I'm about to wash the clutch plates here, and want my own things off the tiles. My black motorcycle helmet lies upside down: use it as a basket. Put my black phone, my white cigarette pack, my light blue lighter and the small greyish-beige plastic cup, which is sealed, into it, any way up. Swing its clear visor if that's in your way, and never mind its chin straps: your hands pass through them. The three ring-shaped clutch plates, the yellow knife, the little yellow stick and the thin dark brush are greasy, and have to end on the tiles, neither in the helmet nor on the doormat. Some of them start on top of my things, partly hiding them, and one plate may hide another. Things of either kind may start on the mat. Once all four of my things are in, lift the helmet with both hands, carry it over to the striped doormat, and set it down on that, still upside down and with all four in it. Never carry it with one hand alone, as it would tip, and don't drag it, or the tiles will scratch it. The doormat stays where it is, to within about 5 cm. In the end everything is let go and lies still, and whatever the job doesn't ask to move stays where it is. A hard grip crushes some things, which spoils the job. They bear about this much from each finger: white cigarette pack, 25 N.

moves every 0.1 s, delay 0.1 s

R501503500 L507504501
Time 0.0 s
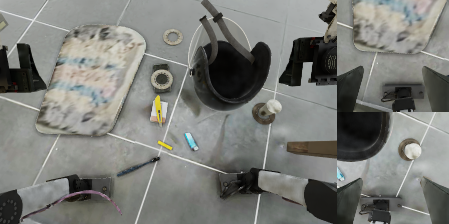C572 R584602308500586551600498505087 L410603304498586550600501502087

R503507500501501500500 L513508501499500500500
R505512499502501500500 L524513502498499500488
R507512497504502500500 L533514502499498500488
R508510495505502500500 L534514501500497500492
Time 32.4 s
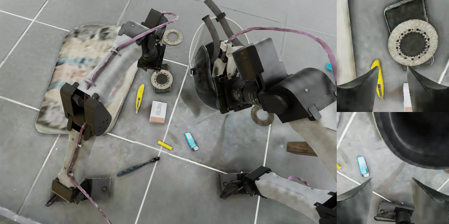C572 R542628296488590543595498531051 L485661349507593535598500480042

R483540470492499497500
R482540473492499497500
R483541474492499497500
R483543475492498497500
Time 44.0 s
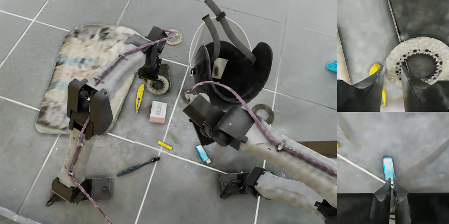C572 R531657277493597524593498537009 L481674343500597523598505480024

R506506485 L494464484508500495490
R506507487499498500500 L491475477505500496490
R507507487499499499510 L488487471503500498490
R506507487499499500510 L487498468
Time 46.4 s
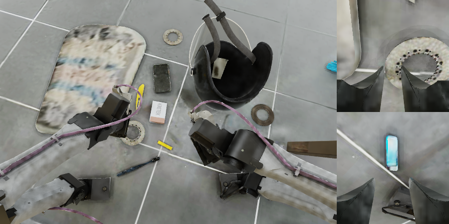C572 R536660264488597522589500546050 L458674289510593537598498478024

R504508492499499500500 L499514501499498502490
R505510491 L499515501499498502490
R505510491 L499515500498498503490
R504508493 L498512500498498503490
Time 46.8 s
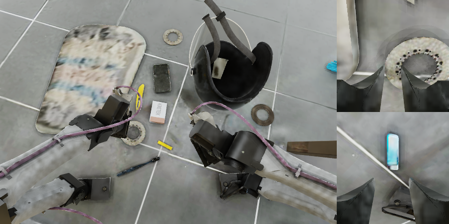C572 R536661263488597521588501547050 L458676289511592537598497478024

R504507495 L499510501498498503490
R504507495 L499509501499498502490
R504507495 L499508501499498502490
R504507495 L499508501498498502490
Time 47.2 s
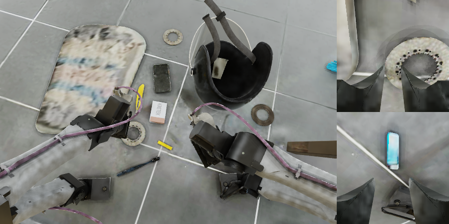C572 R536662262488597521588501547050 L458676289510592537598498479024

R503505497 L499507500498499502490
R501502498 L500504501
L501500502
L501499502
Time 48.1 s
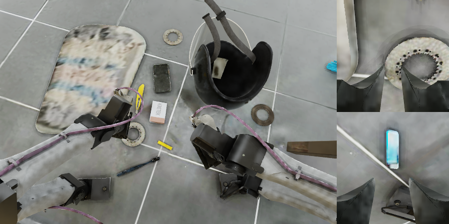C572 R537663261488597521589501546050 L457679289508593535598499480024

L501498502
L501498502
L501498502
L501498502
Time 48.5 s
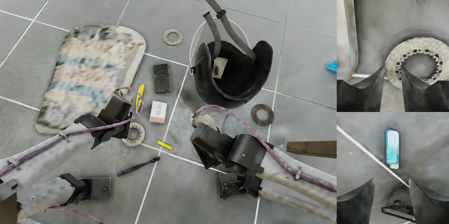C572 R537663261488597521589501547050 L457678289508593535598499480024

L501498502
L501498501
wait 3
R500507502
R499514503501499500500
R500524503
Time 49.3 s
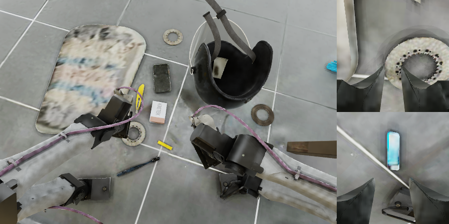C572 R536664262486596522588502547050 L457678289508593536598499480024

R502529503
R504529503499499497500
R505519502499499497500
R504515502
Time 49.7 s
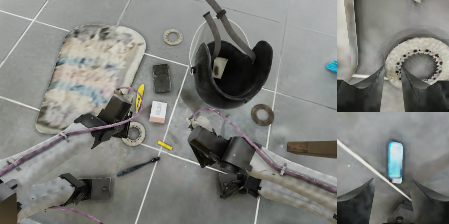C572 R535673262486596523588502547050 L457678289508593536598499480024

R503514503
R504515502
R505514502
R504512502
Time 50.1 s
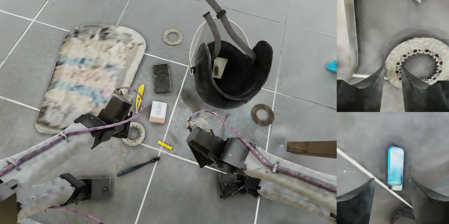C572 R535676263485596523588502548050 L457678289508593535598499480024

R504511502
R504511502
R504511503
R505509502
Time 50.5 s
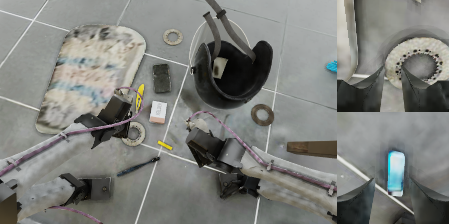C572 R534679263485596523588502548050 L457678289508593535598499480024

R505506502
R504504502
R504503502
R504503502
R504503502
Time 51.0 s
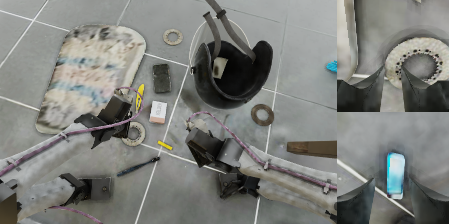C572 R535680263486596523588502548050 L457678289508593535598499480024

R503502501
R502501501
hold
hold
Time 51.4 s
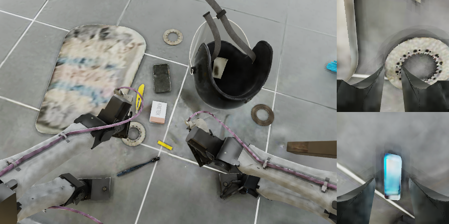C572 R535681264487597522588501548050 L457678289508593536598499480024

hold
hold
hold
R500500500
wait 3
R500501500
hold
R500500500
hold
R500499499500500500460
R500499499500500500460
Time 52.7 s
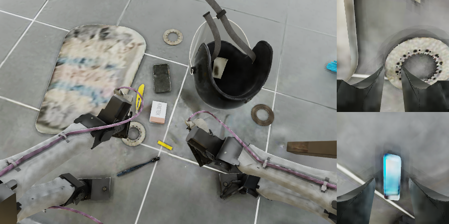C572 R536681264487597522588501548032 L457678289508593536598499480024

R500499500500500500468
R500499500500500500479
R500499500501500500479
R500499500501500500479
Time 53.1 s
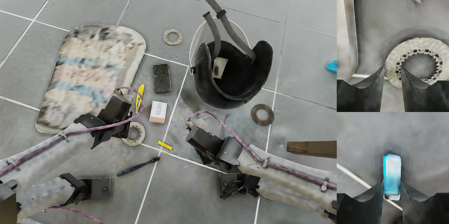C572 R535681264487597522588501548022 L457678289508593536598499480024

hold
R500500500
R499502501
R499504501
R500500500
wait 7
L500500500500500500514
L500501500500500500513
L500501500500500500511
hold
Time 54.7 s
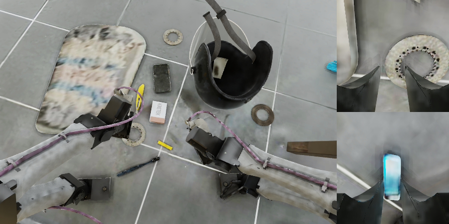C572 R536681264487597523588500548022 L457678289509593536598499480036

hold
hold
R500492500 L500499500
R500484500 L500497499
R500470504 L500494499
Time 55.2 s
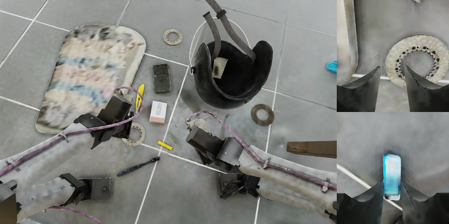C572 R538680263490597521588499548022 L457678289508593535598499480036

R495458511501501503490 L500491499
R490453516503502505490 L500490500
R495453521503502505490 L500489501502499500500
R502455523503503503490 L499488501
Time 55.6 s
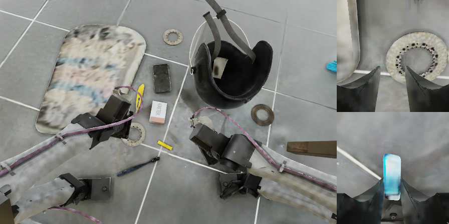C572 R539668264491597522589498545022 L457675289509593536598499480036

R505454526503502503490 L498487502
R501465521503501503490 L499489503
R502465522503500503490 L498488504503500500500
R506463522502500502490 L496486503503500500500
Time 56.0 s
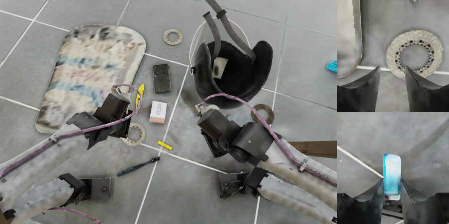C572 R542658270492597523591497541022 L457672289509593537598498480036

R508457526502501503490 L494483504504500500500
R503466521502499503490 L495487505503500501500
R504468521501499502490 L494488506503500501510
R507467522500499501490 L492487507504500502510
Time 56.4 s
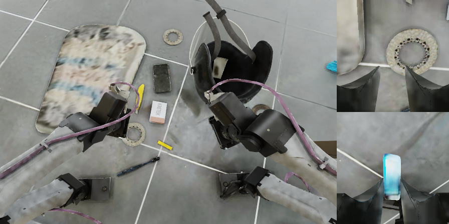C572 R546648275494597525592496538022 L457667289511591539598497479040

R509461527501501502490 L490484509505500501506
R505468522501499503490 L492486509504500501500
R505470523501499502490 L490487509504499502512
R508469525500499501490 L489487509504500502512
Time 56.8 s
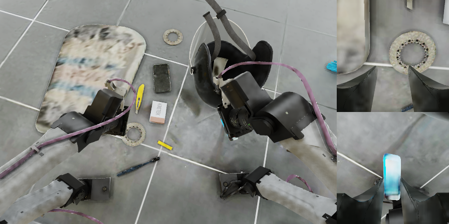C572 R550638282496597526593494535022 L456662291512590543598497479051

R510465531500500502490 L488484511505500502507
R506472525 L490486510504500502500
R505478528501499502490 L490486510504500502511
R506480533499500501490 L489486510504500502510
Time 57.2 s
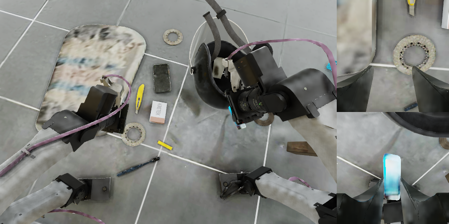C572 R553630290498596526594493532022 L454658293512588546598498479062

R508479541499501501490 L488483512505500501506
R505484531 L491487509504500501500
R504491532500500501490 L491488508503500501507
R503494537 L490487508503501502507
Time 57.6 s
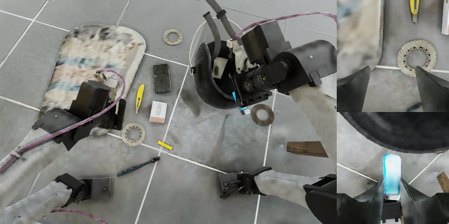C572 R556626300500597525595492530022 L452653296512586550598498479070

R504498546499501500490 L489484511504500501500
R504499534 L492487509503501501500
R504503533498501501490 L492487508503501501500
R504506536499501501490 L492487508502501501500
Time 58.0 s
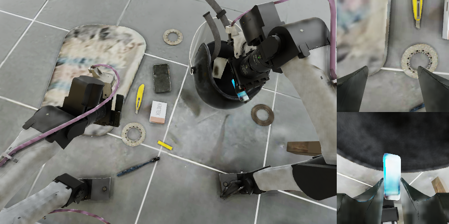C572 R557627311503597523596491528022 L450649299512584553598499479073

R504511544499502500490 L490484511503501500500
R503510534 L492487509503501500500
R504515532500501500490 L492488508503501500500
R506518533501502500490 L492487508503501501500
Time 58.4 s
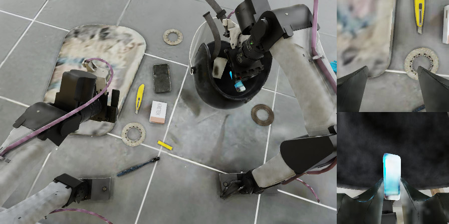C572 R557632321504598520596491526022 L448645302512582556598499480073

R507525537501502499490 L491484510504501501500
R507521529 L493487508503501501500
R508524525500501498490 L492488507502501500500
R509527524501501499490 L491488508502501500500
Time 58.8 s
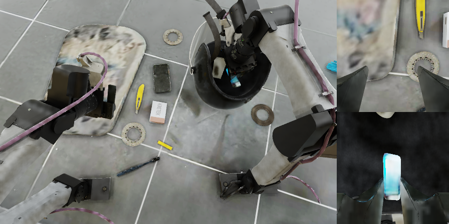C572 R558640329506598519596489524022 L446640304512580559598500480073

R511535525500502498490 L491485510503501500500
R511533515496502498490 L493489508503501501500
R513537511495501497490 L494491507
R514538511497501498490 L493492506502501501500
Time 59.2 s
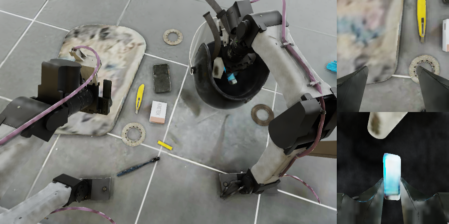C572 R559649335508598520597487522022 L445636307513578561598500480073

R516538510497501498490 L493491507
R516536507496501498490 L493493506
R512526505497500499490 L495495505
R510522504 L496497505500501500500
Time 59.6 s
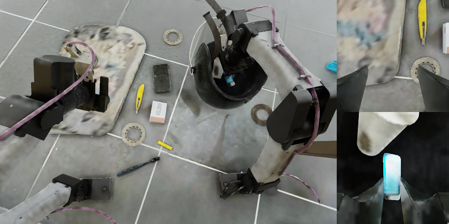C572 R562658337510598519597486521022 L443633308513576563598500480073

R509520504 L496499504
R509521504 L496499504500501501500
R508520503 L496499504
R508519503 L496500504
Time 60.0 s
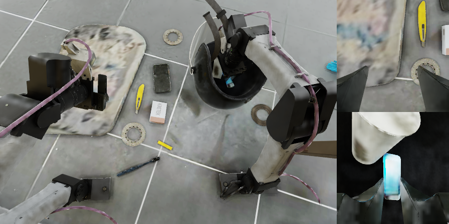C572 R562662338510597520597485521022 L443632309514575564598500479073

R507517503 L496499504
R507517503 L495500504
R507518502 L495501504499500501500
R507516502 L496502504
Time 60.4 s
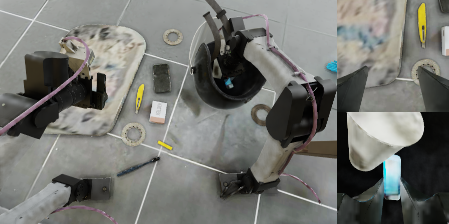C572 R562665339510597520597485521022 L443630310514575565598500479073

R506513501 L497503503
R506510502 L497503503
R506509502 L497504503
R506509502 L497504503
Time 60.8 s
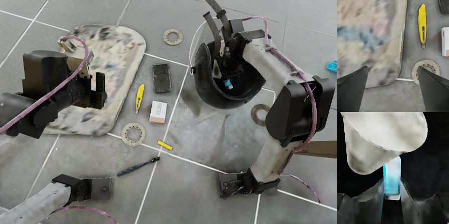C572 R563666338511598519597485521022 L443630310514574565598500479073

R506509502 L496504503
R505508501 L497504502
R502505501 L499502501
L500501500
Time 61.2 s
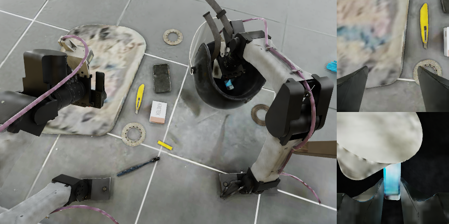C572 R564668339511598518597485521022 L442631310513575564598501479073

hold
hold
hold
R499499501500501500515
R499499501500501500515
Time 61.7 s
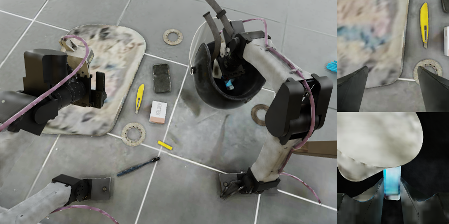C572 R564669339511598517596485522023 L442631311514576564598501479073

R500499501500501500513
R500498501
R501498501
R501498501
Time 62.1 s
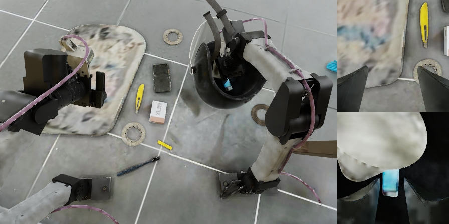C572 R564669339510598517597486522036 L442631311514576564598501479073

R501491501
R500484500
R495466500502502500500
R490451499503503501500
R485438499506505503500
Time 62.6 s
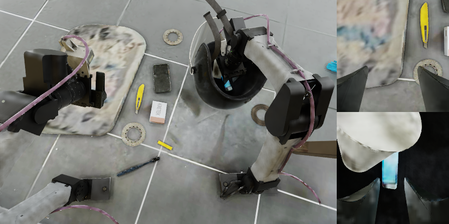C572 R564662337511599513597487521036 L442631311514576564598501479073

R483430497509506505500
R481426488510506506500
R481422481512506508500
R479424473513506509500
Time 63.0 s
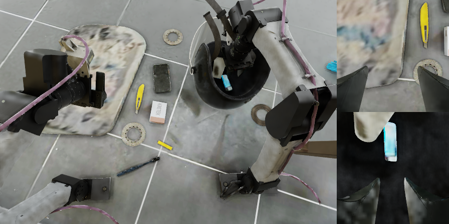C572 R562644334510598516598488514036 L442631311514576564598501479073

R476428467512506509500
R468439461511505509505
R462448459510505509505
R462462464508505508523
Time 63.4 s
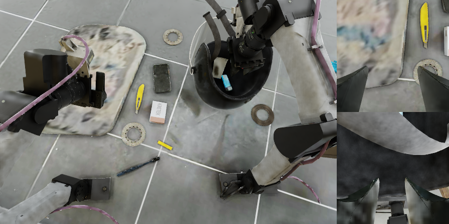C572 R555625323505597524599493509041 L442631311514576564598501479073

R465474469506506507520
R467485475505506506532
R468491475503506504521
R467498475502506503518
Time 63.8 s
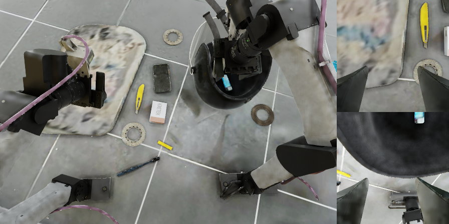C572 R543620316500596528600498506081 L442631311514576564598501479073

R465504476502506502506
R466506478502506502500
R465509482503507502500
R466512485503507501500
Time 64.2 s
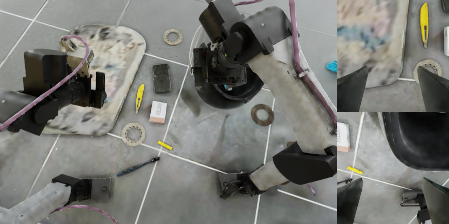C572 R531624310500596527600499503087 L442631311514576564598501479073

R466517487502507501500
R466522490501507500500
R467529493499507500500
R467533493499506499500
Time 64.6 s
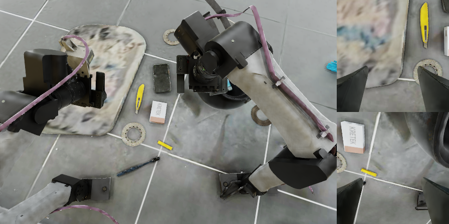C572 R519629308499596529600501498087 L442631311514576564598501479073

R479523494499505499500
R480522494499505499500
R477524496500505499500
R470532495500504499500
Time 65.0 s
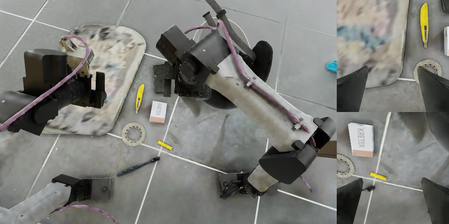C572 R511636308500596528600502493087 L442631311514576564598501479073

R479526493499503498500
R481526493499503498500
R478526496500504499500
R473532496500504499500
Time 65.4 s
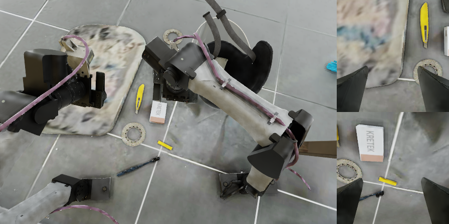C572 R503645307501596527600502491087 L442631311514576564598501479073

R481526494499503498500
R484522495500503499500
R484517498
R484518497501502500500
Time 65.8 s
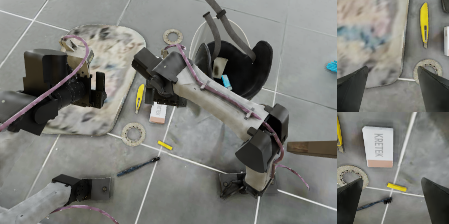C572 R496653307502597525599501488087 L442631311514576564598501479073

R486519495
R487514496501502499500
R489510497
R491506498
